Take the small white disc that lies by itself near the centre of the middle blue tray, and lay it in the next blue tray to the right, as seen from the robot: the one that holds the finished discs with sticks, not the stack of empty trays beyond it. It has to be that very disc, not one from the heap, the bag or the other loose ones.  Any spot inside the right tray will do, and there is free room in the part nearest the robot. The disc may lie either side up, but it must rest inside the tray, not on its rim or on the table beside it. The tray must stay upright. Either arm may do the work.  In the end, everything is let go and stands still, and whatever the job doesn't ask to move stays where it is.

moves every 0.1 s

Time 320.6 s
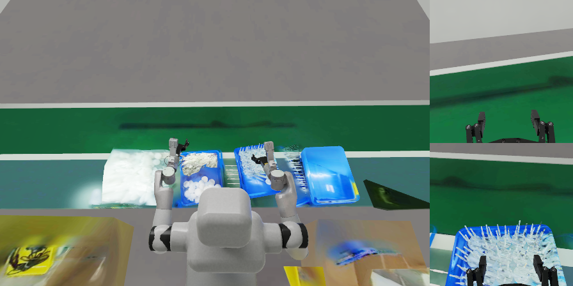C562 R560802387486560579599502516070e588789265 L446803414512526596599503486070e432797273

R486501495494497498500
R472502489488495496500
R462497489487494497500
R466499489486493494500e537479555
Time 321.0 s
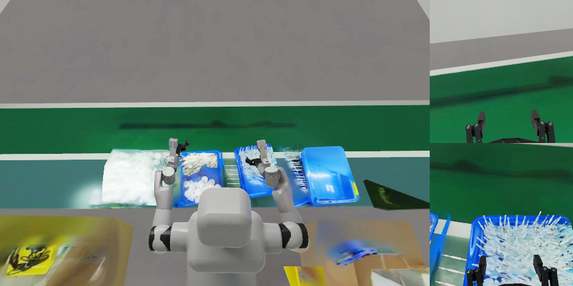C562 R550804383484571568598503520070e592788274 L446803414512526596599503486070e432797273

R478500492489494493500e529480546
R476501490487493492500e517482549
R472500491486493493500
R478497497492496496500
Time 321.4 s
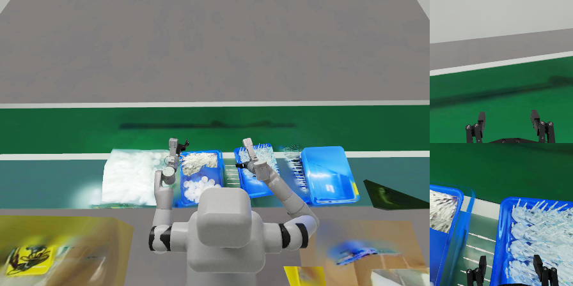C562 R537806377482584551596503529070e602777294 L446803414512526596599503486070e432797273

R489496501494496493500e534438559
R477499494489495494500
R490495502494496493500
R486491506500499496500
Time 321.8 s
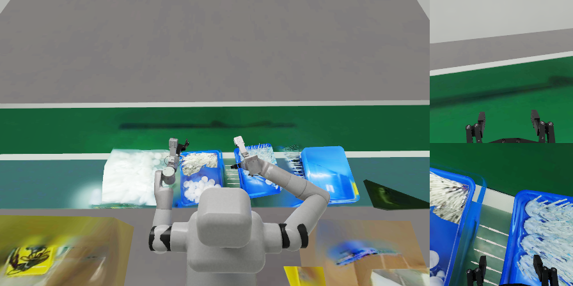C562 R530807374485591539594501533070e608758314 L446803414512526596599503486070e432797273

R473500494498502498500e488467535
R469501492498501498500e483468535
R470498495500501499479
R467500493501503500479
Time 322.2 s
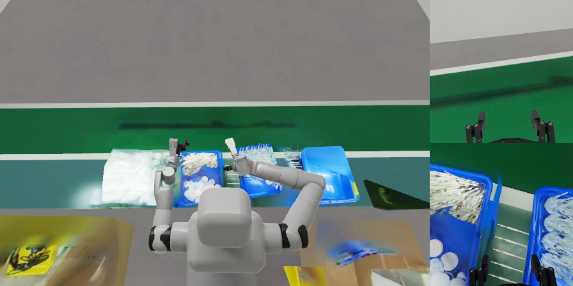C562 R520808371488592537595501530064e603749324 L446803414512526596599503486070e432797273

R464503488501503500486e470476529
R478500494e480476521
R478499496501501499500
R472503493501504499500
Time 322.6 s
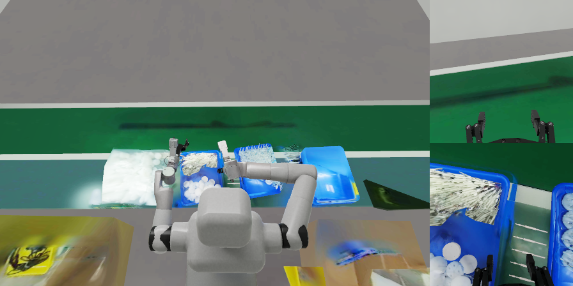C562 R508809367490592538597500524050e593741333 L446803414512526596599503486070e432797273

R463506486500503500500e461486520
R478502493
R478501495501501500500
R473505491500503500500
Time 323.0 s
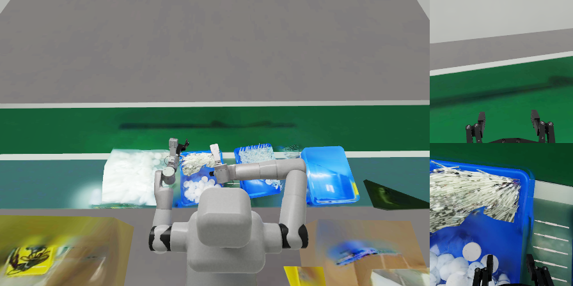C562 R497811363491592538598501520050e581738338 L446803414512526596599503486070e432797273

R469506487500502500500e463492510
R477503492501502499500
R481502495
R483503495500501500500
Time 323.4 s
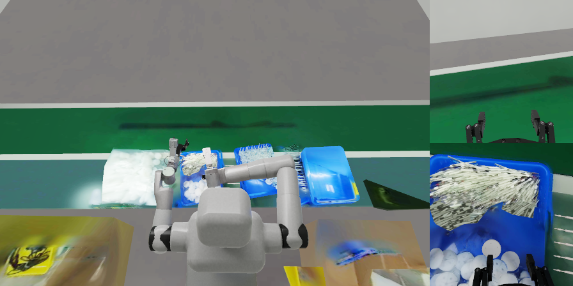C562 R488813360493592538598500518050e570736341 L446803414512526596599503486070e432797273

R486503495
R489503496500502500500
R491503496
R492502497
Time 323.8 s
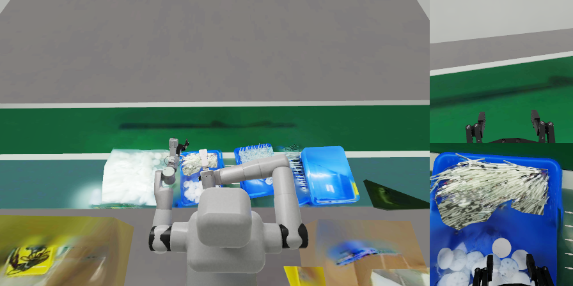C562 R484814359493592538599501516050e565736341 L446803414512526596599503486070e432797273

R493501497
R494501497
R493502498500501500500
R495501499
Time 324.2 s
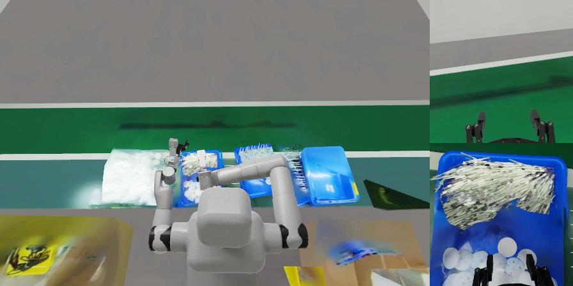C562 R481814358493592539599501515050e562736341 L446803414512526596599503486070e432797273

R498501499
hold
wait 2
R500508506499502499500
R499516512497503499500
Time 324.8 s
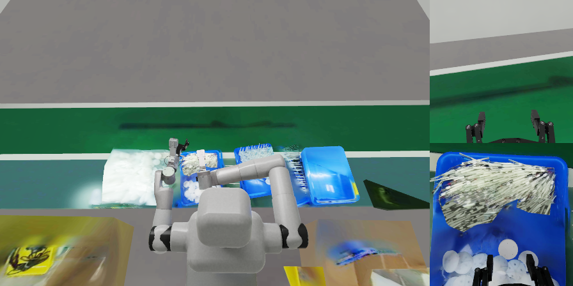C562 R481816359495592538599500514050e561738341 L446803414512526596599503486070e432797273

R499524511496503499500
R500527506496503499500e498527493
R500525501e500528492
R500522496
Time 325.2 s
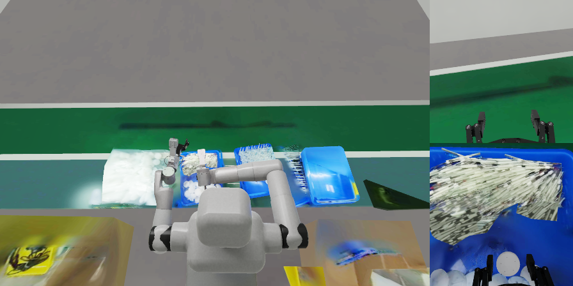C562 R481825362497594535599499510050e560745339 L446803414512526596599503486070e432797273

R500514497
R500509499
R499505499500499500475e501509497
R499502499500499500475e502508497
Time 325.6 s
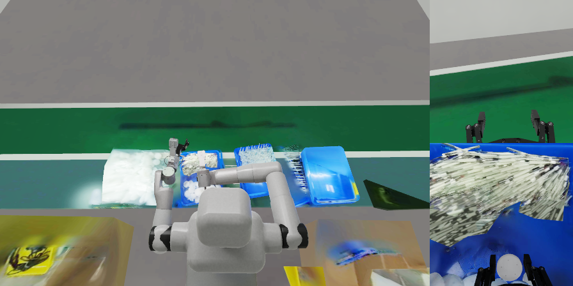C562 R480829362496594534599500511039e560748338 L446803414512526596599503486070e432797273

R500501498499500500484
R501501500500500500490
R501501500500500500490
R501500500500500500490
R501498504
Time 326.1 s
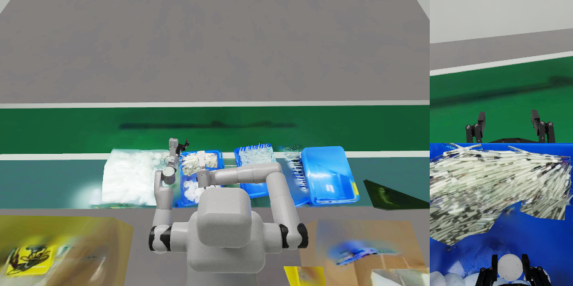C562 R480829362496594534599500511036e560749338 L446803414512526596599503486070e432797273

R500496508
R500489510
R499483509
R501476506
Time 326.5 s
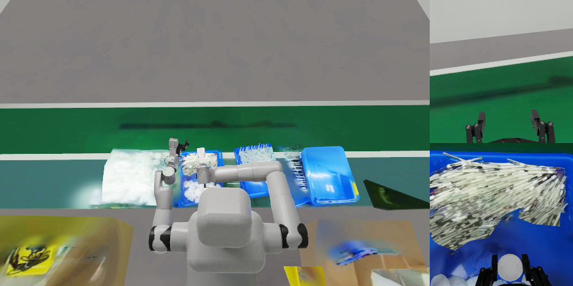C562 R480824365497594534599500511036e560746339 L446803414512526596599503486070e432797273

R504472503e506480506
R510471502
R516471503
R512483503
